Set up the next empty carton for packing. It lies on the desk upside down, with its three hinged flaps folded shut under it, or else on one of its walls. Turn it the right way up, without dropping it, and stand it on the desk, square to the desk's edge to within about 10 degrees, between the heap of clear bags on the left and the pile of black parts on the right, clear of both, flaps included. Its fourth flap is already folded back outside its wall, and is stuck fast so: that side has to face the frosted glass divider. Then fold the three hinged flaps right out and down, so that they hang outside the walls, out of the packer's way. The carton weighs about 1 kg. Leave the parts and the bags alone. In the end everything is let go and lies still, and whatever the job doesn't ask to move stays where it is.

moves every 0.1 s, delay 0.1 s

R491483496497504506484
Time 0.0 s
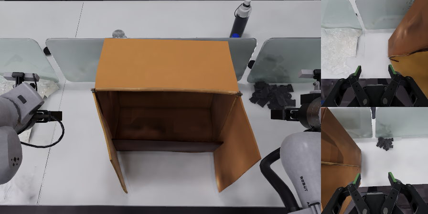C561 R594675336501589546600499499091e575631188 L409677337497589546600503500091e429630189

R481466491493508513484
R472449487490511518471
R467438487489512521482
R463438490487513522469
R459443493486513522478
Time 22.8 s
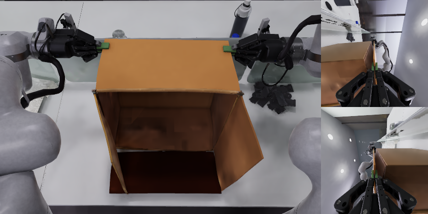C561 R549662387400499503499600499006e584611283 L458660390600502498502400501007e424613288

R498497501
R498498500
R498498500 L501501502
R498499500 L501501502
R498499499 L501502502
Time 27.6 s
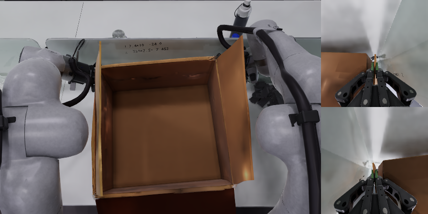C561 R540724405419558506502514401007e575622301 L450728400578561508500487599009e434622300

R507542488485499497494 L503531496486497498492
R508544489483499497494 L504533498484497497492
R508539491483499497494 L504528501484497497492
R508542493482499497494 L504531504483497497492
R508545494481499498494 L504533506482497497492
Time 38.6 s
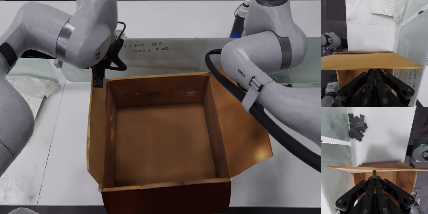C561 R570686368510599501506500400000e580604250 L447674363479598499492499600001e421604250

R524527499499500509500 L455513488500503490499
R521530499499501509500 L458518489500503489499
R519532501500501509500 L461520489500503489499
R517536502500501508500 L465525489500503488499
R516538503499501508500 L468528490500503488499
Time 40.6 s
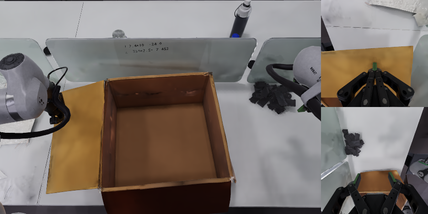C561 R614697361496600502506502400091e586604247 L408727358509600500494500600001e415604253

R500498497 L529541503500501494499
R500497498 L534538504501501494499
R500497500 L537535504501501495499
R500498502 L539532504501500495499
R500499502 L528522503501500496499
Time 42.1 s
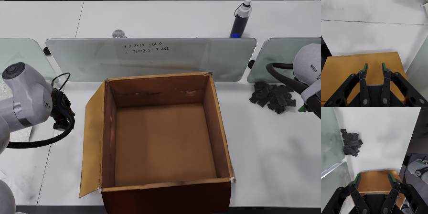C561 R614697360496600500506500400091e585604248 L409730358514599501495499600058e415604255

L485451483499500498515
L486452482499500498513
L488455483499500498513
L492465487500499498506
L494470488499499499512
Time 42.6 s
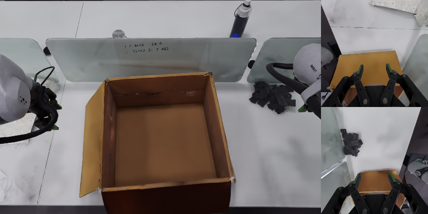C561 R614697360496600500506500400091e585604248 L403715353516599502495499600078e412605242

L495474489499500499513
L496476490498500499509
L496477491
L496480492
L496482492
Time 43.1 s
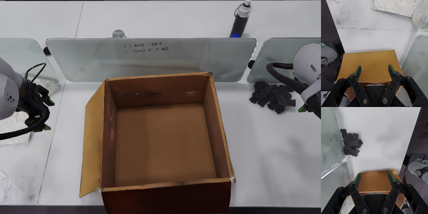C561 R614697360496600500506500400091e585604248 L400707350516599502495499600091e411606236

L497484492
L497484493
L498484493
L498485493
L499488494
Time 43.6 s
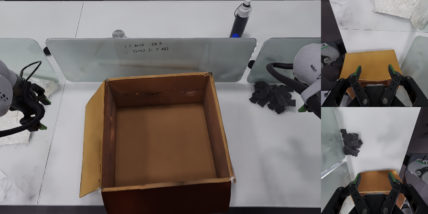C561 R614697360496600500506500400091e585604247 L399704349516599502494499600091e411606234

L500491495
L501493495
L501494496
L501494496
L501494497
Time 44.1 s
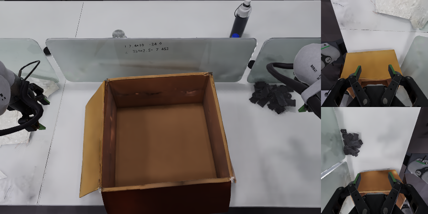C561 R614697360496600500506500400091e585604247 L399703348516599501494500600091e410606233

L501495498
L501497499
hold
hold
hold
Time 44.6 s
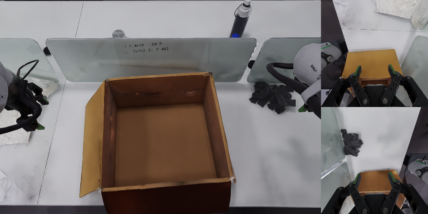C561 R614697360496600500506500400091e585604247 L399701348517599501494500600091e410607232

hold
hold
hold
hold
hold
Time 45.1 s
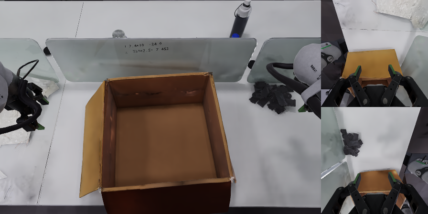C561 R614697360496600500506500400091e585604247 L399701348517599501494500600091e410607232

hold
hold
hold
hold
hold
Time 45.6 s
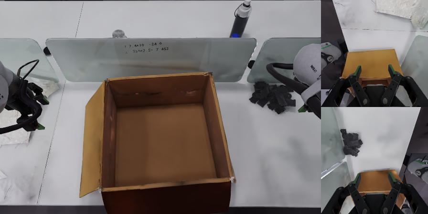C561 R614697360496600500506500400091e585604247 L399701348517599501495500600091e410607232

done
